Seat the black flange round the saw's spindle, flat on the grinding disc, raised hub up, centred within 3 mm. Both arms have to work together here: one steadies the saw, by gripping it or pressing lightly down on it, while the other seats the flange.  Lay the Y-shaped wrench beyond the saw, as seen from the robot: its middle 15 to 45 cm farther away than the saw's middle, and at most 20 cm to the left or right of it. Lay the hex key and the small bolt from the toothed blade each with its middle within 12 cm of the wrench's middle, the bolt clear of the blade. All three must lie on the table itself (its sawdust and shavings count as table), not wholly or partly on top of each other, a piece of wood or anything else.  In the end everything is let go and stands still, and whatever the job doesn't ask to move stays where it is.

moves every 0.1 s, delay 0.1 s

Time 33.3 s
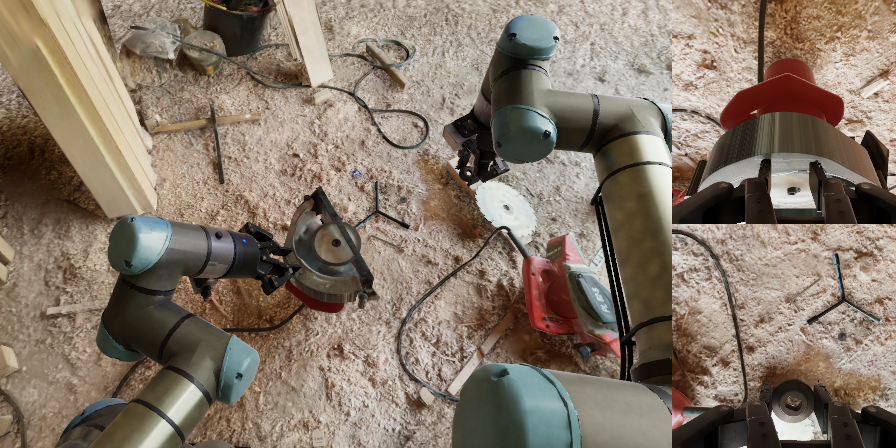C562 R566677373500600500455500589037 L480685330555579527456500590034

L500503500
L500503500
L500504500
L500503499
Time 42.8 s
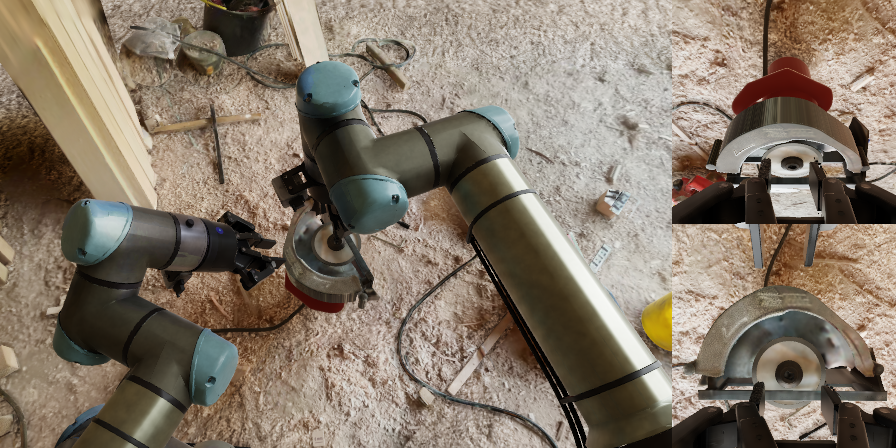C562 R499669342501600500455500589049 L474670327555579527456500590034

hold
hold
hold
hold
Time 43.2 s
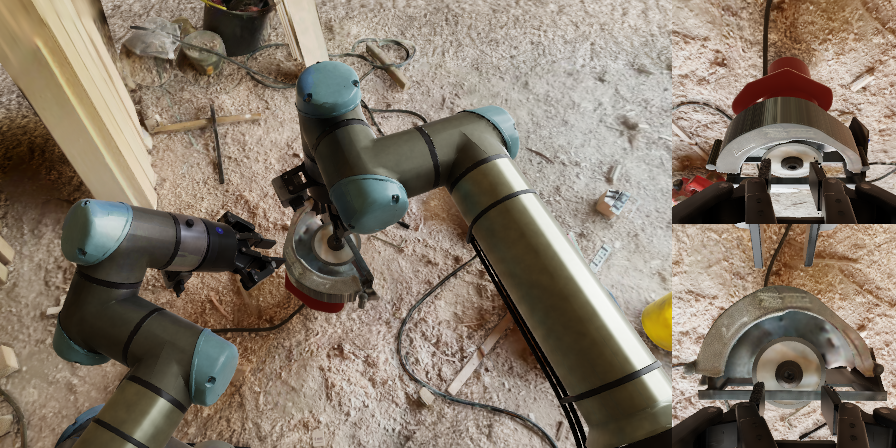C562 R499669342501600500455500589049 L474670327555579527456500590034

done
